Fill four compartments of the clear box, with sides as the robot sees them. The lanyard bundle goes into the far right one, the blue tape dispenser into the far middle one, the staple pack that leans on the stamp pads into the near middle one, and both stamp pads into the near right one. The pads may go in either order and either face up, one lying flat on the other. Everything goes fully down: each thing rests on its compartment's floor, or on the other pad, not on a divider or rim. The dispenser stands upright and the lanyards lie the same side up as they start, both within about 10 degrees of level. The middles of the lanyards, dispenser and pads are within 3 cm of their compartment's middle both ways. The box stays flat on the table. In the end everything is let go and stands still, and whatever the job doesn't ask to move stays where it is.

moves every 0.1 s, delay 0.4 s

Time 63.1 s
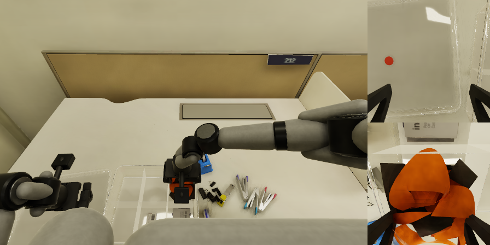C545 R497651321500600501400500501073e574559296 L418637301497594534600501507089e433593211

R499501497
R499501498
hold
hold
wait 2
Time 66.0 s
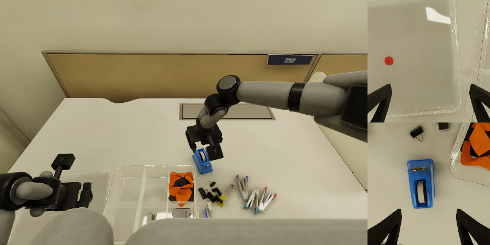C545 R516634346500600501404501473063e575547299 L418637301497594534600501507089e433593211

R499508501
R498505502
R497505501
R498506501
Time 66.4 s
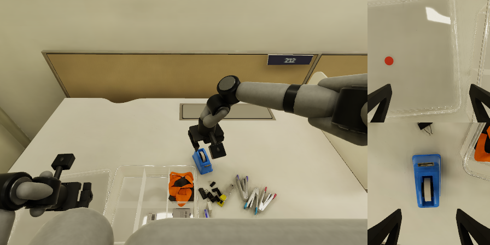C545 R517637348500600501404501471063e573548300 L418637301497594534600501507089e433593211

R499506501500499500500
R498502501
R497499500
R497498500
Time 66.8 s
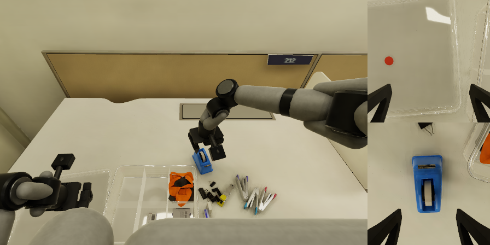C545 R518641348500600501405500470063e572551300 L418637301497594534600501507089e433593211

R498498501
R498498501
R498498501
hold
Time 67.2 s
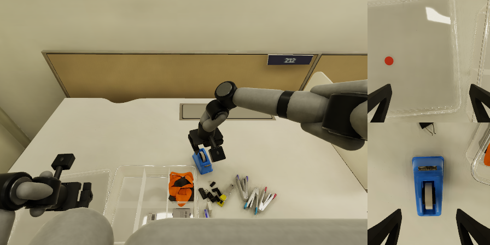C545 R518642348501600501405501469063e571552300 L418637301497594534600501507089e433593211

hold
hold
hold
R500511501500498500500
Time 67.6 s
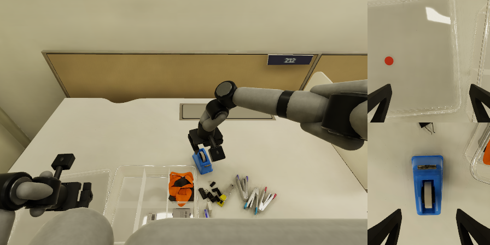C545 R517642348500600501405501469063e571552300 L418637301497594534600501507089e433593211

R501521502500497500500
R500520499
R498516497
R497513500
R499512500
R499509498
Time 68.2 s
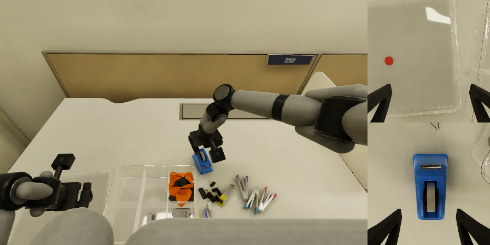C545 R518648349501600501406501467063e568555300 L418637301497594534600501507089e433593211

R499507500
R499505502
R499506500
R499507499
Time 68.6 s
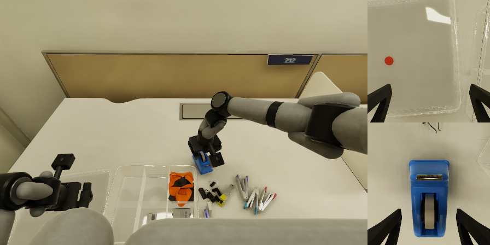C545 R518653349501600500406501467063e566558300 L418637301497594534600501507089e433593211

R499507501
R499507501
R498504500
R498501500
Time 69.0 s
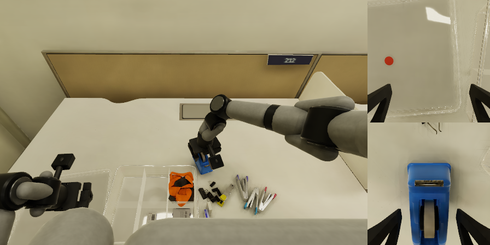C545 R518655349500600501406501466063e565560300 L418637301497594534600501507089e433593211

hold
hold
hold
hold
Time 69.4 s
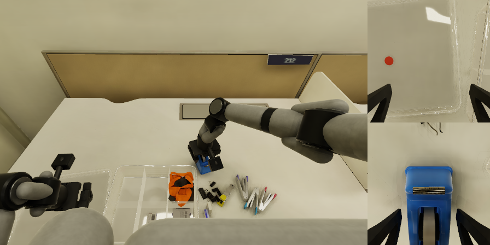C545 R517658349500600500406500466063e563561300 L418637301497594534600501507089e433593211

R500499501500500501492
R500499500500500500492
R501499500500500500485
R501499500500500500485
R500499500500500500485
R501499500500500500485
